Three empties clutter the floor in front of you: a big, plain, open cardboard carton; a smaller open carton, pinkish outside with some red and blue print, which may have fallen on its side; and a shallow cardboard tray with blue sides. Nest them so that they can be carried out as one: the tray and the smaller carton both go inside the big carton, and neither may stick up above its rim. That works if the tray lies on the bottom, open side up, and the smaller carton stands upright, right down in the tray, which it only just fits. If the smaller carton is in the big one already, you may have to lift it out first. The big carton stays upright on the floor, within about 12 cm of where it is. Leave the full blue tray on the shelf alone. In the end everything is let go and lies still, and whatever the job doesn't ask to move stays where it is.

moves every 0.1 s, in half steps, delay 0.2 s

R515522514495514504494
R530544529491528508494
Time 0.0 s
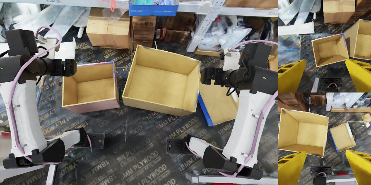C572 R584646317504590544600499494094 L426643328501587549600501495095

R530548529489528507500
R535556535488534509493
R538556534491536508493
R534546529493534508500
R537554531492534507493
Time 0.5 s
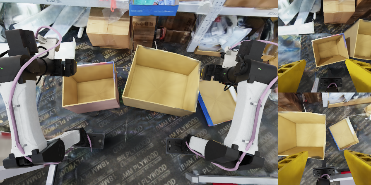C572 R588654321505593537598502481084 L426643328501587549600501495095

R540558535492536507494
R537554531493534505500
R540560535493536505493
R542560536494538503493
R541556533494536503500
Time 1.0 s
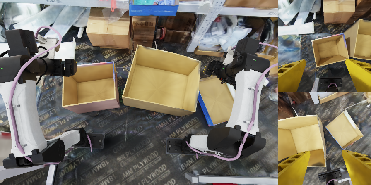C572 R595665327508595529592504461075 L426643328501587549600501495095

R544564535494538503494
R545566533495538501494
R545564533495538501500
R545566533496538500493
R549568535497540501493
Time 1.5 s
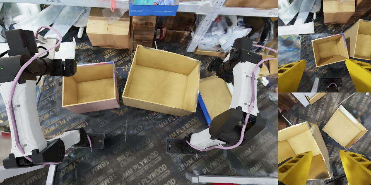C572 R602677334511597523582504443065 L426643328501587549600501495095

R550566538498538499500
R552566537499538497493
R553566540500538496493
R554560543504538493500
R556558547505538491493
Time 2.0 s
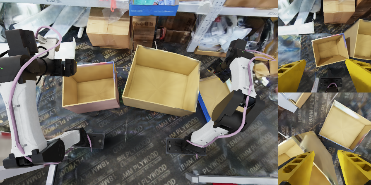C572 R609693340514598516567502426054 L426643328501587549600501495095

R556560547506538490494
R556562547506538490500
R552566542506536490493
R550568541504534489493
R549568540505532487500
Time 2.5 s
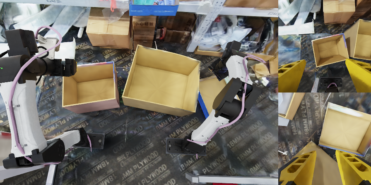C572 R617707348520597513551501414044 L426643328501587549600501495095

R545570542505528487500
R540572539505526487500
R534570536505524487500
R528550528504518489500
R523542520503514490500
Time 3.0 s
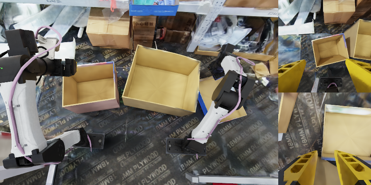C572 R624723354527596510536500407040 L426643328501587549600501495095

R520534517502510492500
R520534514501508494500
R516536509499508495500
R513532505499506495500
R513526505499506495500
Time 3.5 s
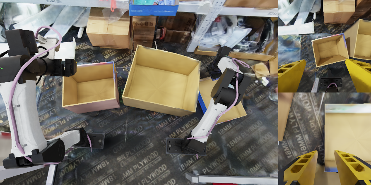C572 R626732357530595511530501405040 L426643328501587549600501495095

R513522505499504495500
R512522503498504496500
R511524502496504495500
R511524502496504495500
R509518501498504496500
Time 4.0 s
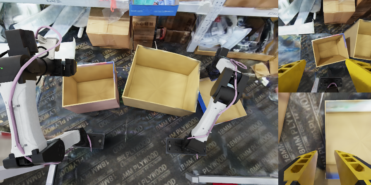C572 R627736358531594510528501404040 L426643328501587549600501495095

R508512498498504496500
R508506498
R506506497
R506508494495504497500
R506508494495502497500
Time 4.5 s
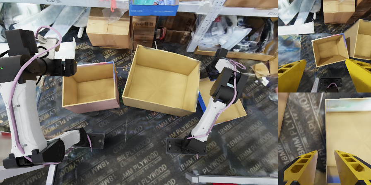C572 R628738359532594511528502404040 L426643328501587549600501495095

R505506496
R503506495
R500502496
hold
hold
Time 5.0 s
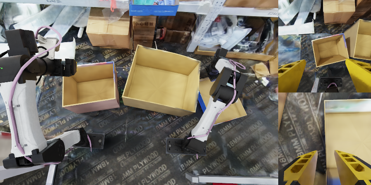C572 R629739359533594509527500404040 L426643328501587549600501495095

hold
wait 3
R505518503
R507534504
R510546503
R509544505
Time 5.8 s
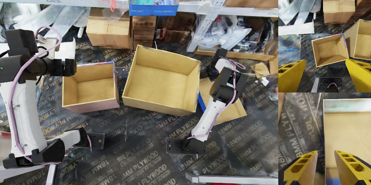C572 R629740358533594508527499404040 L426643328501587549600501495095

R508526507
R509514512505500499500
R511510513506500497500
R510514510505500499500
R509520505
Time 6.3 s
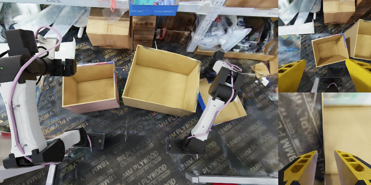C572 R629747358533594507527498404040 L426643328501587549600501495095

R508522502
R510520503
R510514506
R509506505
R509502505
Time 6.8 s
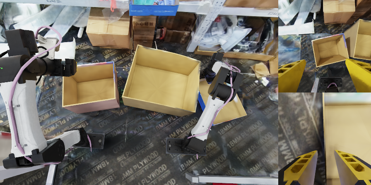C572 R629751358533594507526498404040 L426643328501587549600501495095

R507500504
R507500504
R505500503
R505500503
hold
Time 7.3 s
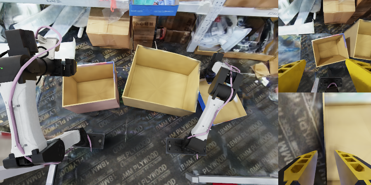C572 R630751359533594508526499403040 L426643328501587549600501495095

hold
hold
hold
R497502501
R496502500
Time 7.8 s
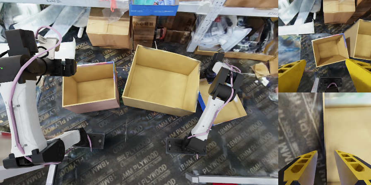C572 R630751359534594508526499404040 L426643328501587549600501495095

R496502500
hold
hold
R498502499500500500460
R498502499500500500460
R498502499500500500484
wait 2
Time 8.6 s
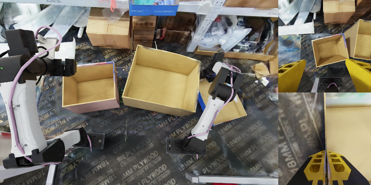C572 R630751359533594509527500404002 L426643328501587549600501495095

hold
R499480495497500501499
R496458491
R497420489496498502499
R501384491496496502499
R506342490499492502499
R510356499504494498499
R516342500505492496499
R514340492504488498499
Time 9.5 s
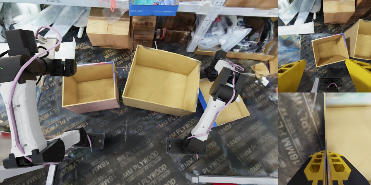C572 R629742357530595506528497404002 L426643328501587549600501495095

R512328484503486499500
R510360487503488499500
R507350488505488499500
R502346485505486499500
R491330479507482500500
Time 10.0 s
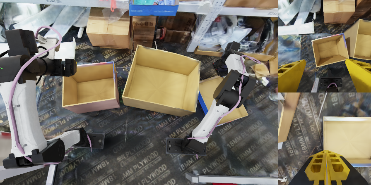C572 R632717357531595510534499406000 L426643328501587549600501495095

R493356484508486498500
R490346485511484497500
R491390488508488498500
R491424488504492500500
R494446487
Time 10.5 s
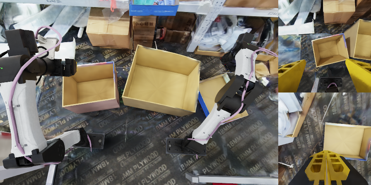C572 R632698355529594514542501409000 L426643328501587549600501495095

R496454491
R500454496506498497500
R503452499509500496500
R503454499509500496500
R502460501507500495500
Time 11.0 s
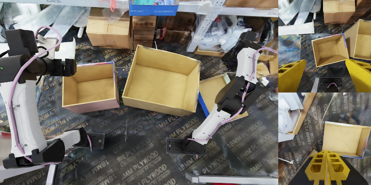C572 R630695353528595514544500410000 L426643328501587549600501495095

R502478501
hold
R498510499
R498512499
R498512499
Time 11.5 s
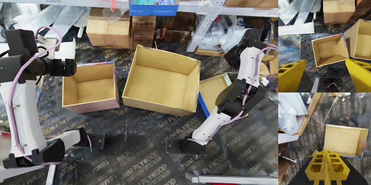C572 R631689354530594518544504410000 L426643328501587549600501495095

R500512500
R501512498
R501512498
R501512498
R500510500
R501510498
R501540503497504501514
R500570507497510501513
R498582511497512501510
R501590514498514499514
R498590520501514498514
R495580520504512498507
R495582520504512498514
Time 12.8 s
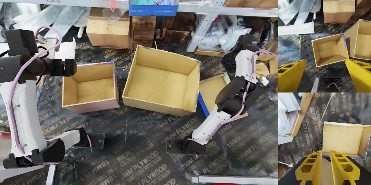C572 R631701353530595513540500408022 L426643328501587549600501495095

R498584520504512498514
R498580520505512496507
R497586517502510497500
R496584514502510497500
R496580514503508495500
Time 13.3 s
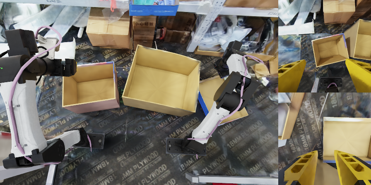C572 R630717354531595511535499406039 L426643328501587549600501495095

R497558510504506498500
R499548509504506498500
R503540511504506498500
R502542508
R499544502
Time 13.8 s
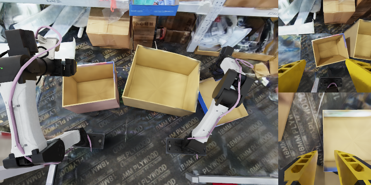C572 R629729355532594510532499405039 L426643328501587549600501495095

R497540501
R497534501
R497532501
R498532499
R497534498
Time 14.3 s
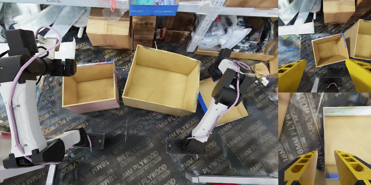C572 R630734356532594511531500405039 L426643328501587549600501495095

R497530498
R498524496
R498518496
R496514495
R496516495
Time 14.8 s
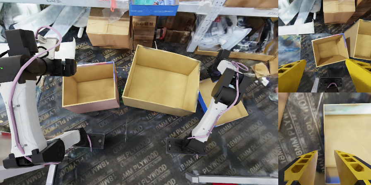C572 R630737356532594511531500405039 L426643328501587549600501495095

R496514495
R498512496
R497510498
R496504500
R497502501
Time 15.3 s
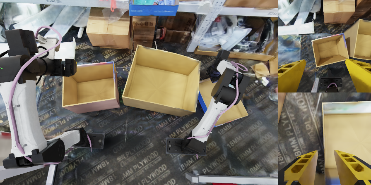C572 R630738356533594510530500405039 L426643328501587549600501495095

hold
hold
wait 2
R503520502
R507536504
R508544507
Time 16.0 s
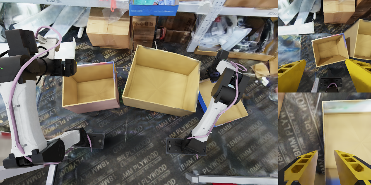C572 R629739356533594510530500405039 L426643328501587549600501495095

R509538508
R511514513
R514502520506500497500
R517498522507500495500
R516504521506500497500
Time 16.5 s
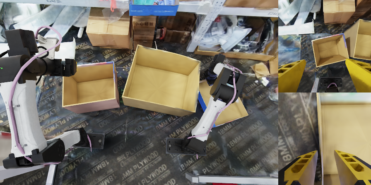C572 R629748354531595507530497405039 L426643328501587549600501495095

R514508515
R513508514
R514506515
R513500517
R513494517
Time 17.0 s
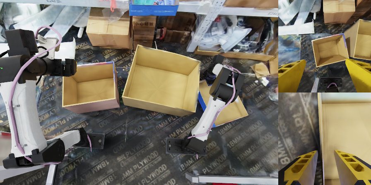C572 R629752355532594508530498405039 L426643328501587549600501495095

R513490514
R514488515
R509490512
R503496506
hold
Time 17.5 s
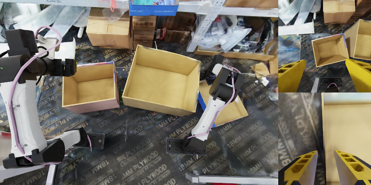C572 R630752357533594509530499405039 L426643328501587549600501495095

hold
hold
R498502499497498501461
R498502499497500501461
R498502499498500499484
R499500497
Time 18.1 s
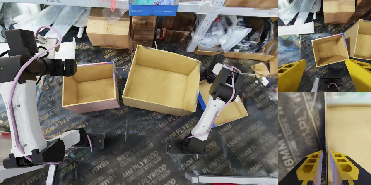C572 R630751358533594510530500405002 L426643328501587549600501495095

hold
R500500496
R500478493497500501499
R498456492
R499422490496498502499
R499386490496494502499
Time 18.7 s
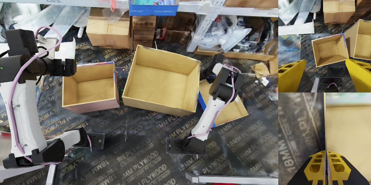C572 R630751358533594510530499405002 L426643328501587549600501495095

R502344492499490502499
R510360503505492499499
R511348504507490500499
R510346499506488501499
R504334489505484503499
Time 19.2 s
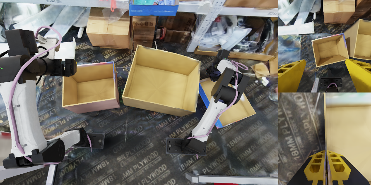C572 R630737356532595507533496406002 L426643328501587549600501495095

R502316485508482502499
R501352491509486501499
R496354491509484501499
R486356487509482501499
R480338483509478501499
